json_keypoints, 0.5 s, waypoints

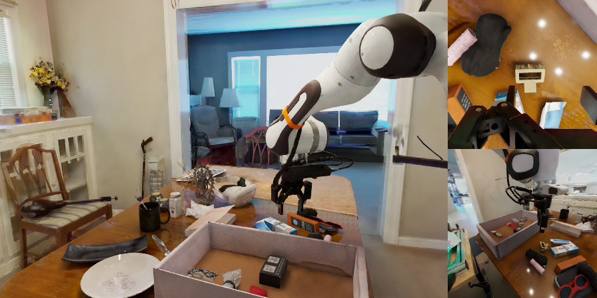R 457 -403 136, 0 2 -100, 67 74 1, 73. Camera 197 548 539, 47 -86 -19, -88 -48 -1
{"arm": {"points": [456.8, -405.0, 255.5, 425.8, -437.5, 135.0, 487.9, -368.8, 136.1]}}

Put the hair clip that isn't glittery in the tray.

{"arm": {"points": [464.0, -424.1, 235.8, 434.0, -458.3, 115.6, 493.6, -388.4, 115.9]}}
